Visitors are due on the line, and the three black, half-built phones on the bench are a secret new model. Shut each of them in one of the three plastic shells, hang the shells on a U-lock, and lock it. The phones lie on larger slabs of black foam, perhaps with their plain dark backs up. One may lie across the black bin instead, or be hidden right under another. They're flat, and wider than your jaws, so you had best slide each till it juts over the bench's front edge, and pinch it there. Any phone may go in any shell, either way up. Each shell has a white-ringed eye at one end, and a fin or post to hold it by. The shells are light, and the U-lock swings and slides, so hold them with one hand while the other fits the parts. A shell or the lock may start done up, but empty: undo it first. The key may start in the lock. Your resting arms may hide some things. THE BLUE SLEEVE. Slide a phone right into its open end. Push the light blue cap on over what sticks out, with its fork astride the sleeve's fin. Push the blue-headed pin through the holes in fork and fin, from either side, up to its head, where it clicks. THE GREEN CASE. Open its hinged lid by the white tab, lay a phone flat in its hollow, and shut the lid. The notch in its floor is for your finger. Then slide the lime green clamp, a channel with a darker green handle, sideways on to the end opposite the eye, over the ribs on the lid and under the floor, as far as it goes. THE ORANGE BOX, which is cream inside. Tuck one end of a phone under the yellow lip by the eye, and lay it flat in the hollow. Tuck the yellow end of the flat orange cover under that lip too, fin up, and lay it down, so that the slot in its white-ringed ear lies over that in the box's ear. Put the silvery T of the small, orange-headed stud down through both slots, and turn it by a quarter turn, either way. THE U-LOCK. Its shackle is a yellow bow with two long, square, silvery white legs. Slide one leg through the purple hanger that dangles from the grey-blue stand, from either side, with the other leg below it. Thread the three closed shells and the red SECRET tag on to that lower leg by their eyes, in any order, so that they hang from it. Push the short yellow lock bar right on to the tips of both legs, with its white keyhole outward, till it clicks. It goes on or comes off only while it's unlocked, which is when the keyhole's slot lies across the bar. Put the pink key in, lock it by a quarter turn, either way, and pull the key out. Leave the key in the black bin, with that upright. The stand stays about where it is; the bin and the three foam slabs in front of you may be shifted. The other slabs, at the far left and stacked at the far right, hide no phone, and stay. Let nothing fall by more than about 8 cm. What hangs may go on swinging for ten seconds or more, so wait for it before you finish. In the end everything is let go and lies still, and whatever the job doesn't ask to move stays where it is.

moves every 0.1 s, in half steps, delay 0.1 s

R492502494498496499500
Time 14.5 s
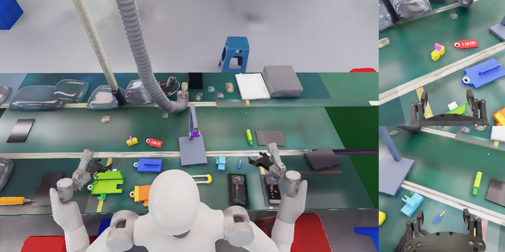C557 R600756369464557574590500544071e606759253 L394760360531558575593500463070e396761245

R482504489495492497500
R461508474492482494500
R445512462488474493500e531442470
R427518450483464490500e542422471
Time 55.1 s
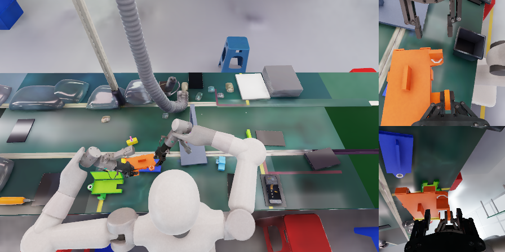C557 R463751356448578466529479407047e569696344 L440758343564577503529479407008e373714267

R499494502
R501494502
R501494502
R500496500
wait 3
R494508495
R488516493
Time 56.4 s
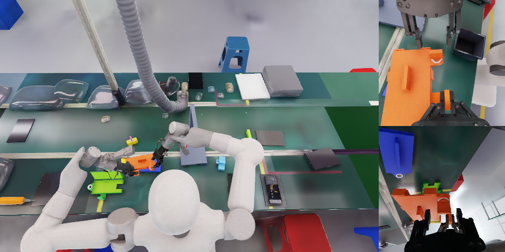C557 R460755355448579467530480406047e567698345 L440758343564577503529479407008e373714267

R486524487
R488520489
R493512492499500498460
R498506494499500498460
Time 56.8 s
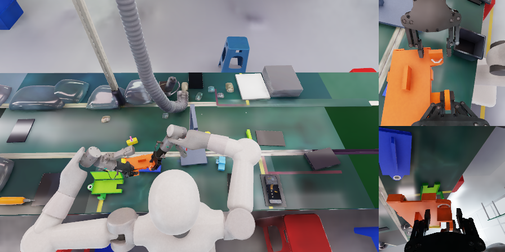C557 R457759353449579467530480407040e565700346 L440758343564577503529479407008e373714267

R499504496499500498467
R499504498500500500475
R499504498500500500475
R499502498500500500475
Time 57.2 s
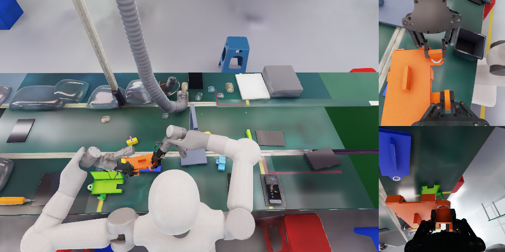C557 R457759353449579467529480407026e565700346 L440758343564577503529479407008e373714267

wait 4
R499502498498518494490
R499500498497538490490
R501500498497544490490
R501498498497544490490
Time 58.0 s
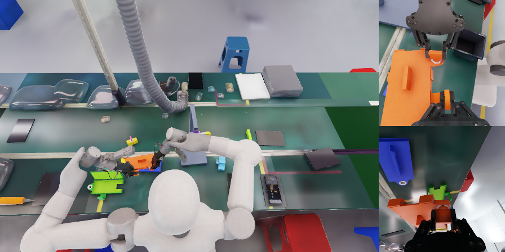C557 R457759352448581474515478403025e566702346 L440758343564577503529479407008e373714267

R501498496497542490490e510496497
R501498496497544490490e507450494
R502498501499548488490
R502498501500550485490
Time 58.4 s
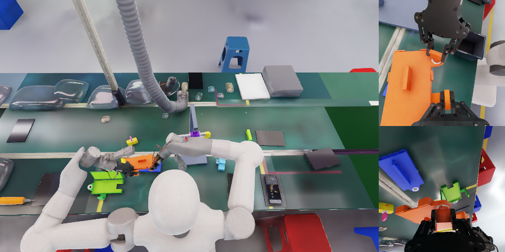C557 R457760352448585490478475406025e568703345 L440757343564577503529479407008e373713267

R502496501500548485490e481418485
R501496502500542487490
R501496502500542487490
R500496500500542487490
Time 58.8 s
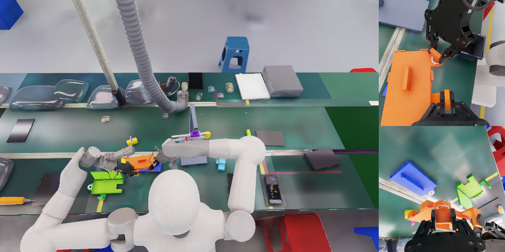C557 R457760352455589505444476421025e565689343 L440757343564577503529479407008e373713267

R498496501500542487490
R498496501501544489490
R496496501501544489490e459486495
R496496501500542487490e455488494
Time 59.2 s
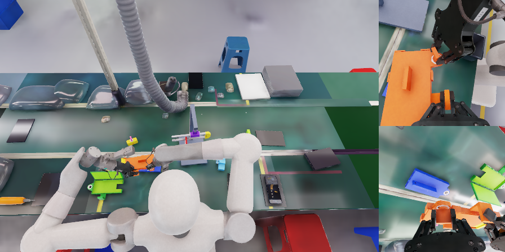C557 R457760351467593517419481444025e557682340 L440757343564577503529479407008e373714267

R494496500499542490490
R494496502499544490490
R496496501500524494490
R496496501e487486491
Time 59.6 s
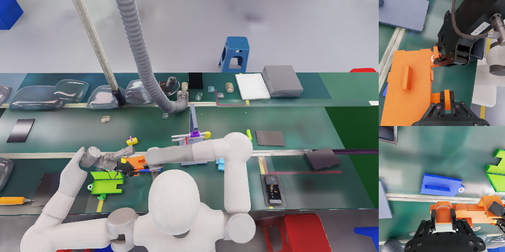C557 R457760351481595523405488471025e549680339 L440758343564577503529479407008e373714267

R499496502e498488492
R497496503
R497496503
R497496503
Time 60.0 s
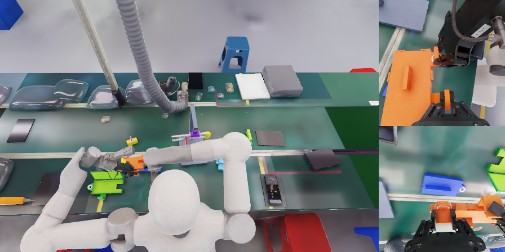C557 R457760351482595524405488472025e548678338 L440758343564577503529479407008e373714267

R499496502
hold
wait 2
R500498500498504501490
R500498500499508502490
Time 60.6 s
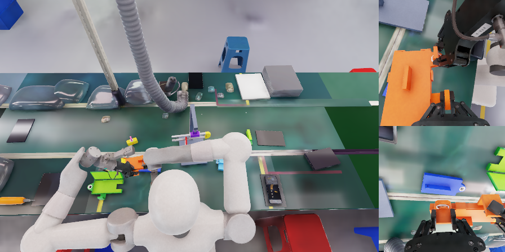C557 R457759352481595524405488473025e547678338 L440757343564577503529479407008e373714267

R501490504
R501484504e499472484
R502482506e498468480
R502482508
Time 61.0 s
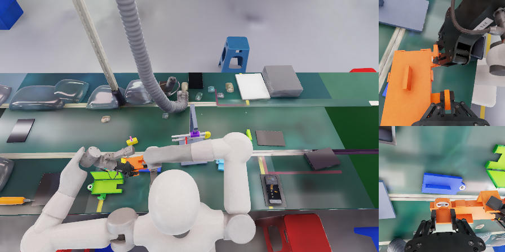C557 R457757352481595524404487475025e548676337 L440757343564577503529479407008e373714267

R501490504
R502498499
R502500499
hold
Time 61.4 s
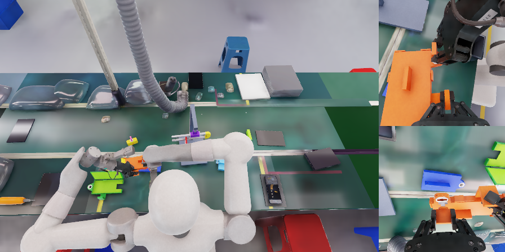C557 R457756353481595524404487475025e548673335 L440757343564577503529479407008e373714267

R502490501
R504480505
R495478518495498512490
R489480526492498521490
R486484537486500531490e556524515
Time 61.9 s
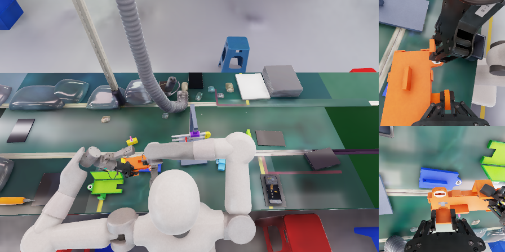C557 R456752355476594522405482474025e551674336 L440757343564577503529479407008e373714267

R483486540483500540490e564538521
R502496537483504536490
R517506522481504528490
R539518505478506525490
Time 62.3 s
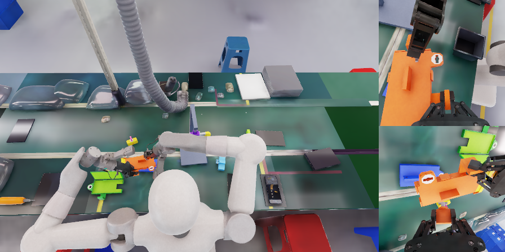C557 R453749362452587512413455478025e565681339 L440757343564577503529479407008e373714267

R558526498474510524490
R584538488465514531490
R603546483457518538490e650608463
R622554483452520541490e652622435
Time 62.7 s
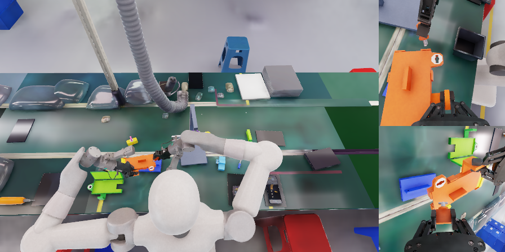C557 R466754361434575499425434495025e585693336 L440757343564577503529479407008e373714267

R622554481448520544490
R617548487446520543490
R612544490444516543490
R605538497444514543490e544568437
